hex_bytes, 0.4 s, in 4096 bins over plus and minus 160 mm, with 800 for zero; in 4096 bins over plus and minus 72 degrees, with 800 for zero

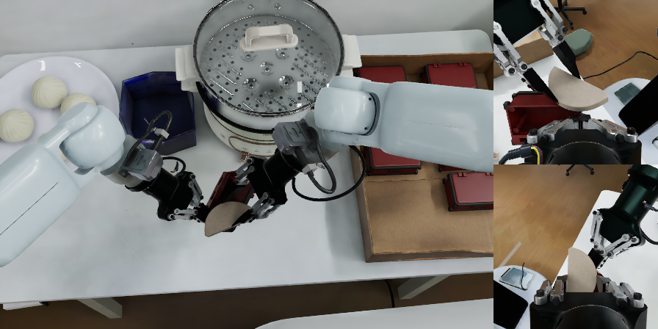R -28 903 293, -60 75 -29, -42 2 91, 45. L -58 948 288, 60 77 -23, -41 5 -91, 3. Camera 1094, 0 92 39, 100 0 0

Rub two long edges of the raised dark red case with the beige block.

6BA98E6C6800800800FFF8077EC7F68077FF7FFFFF
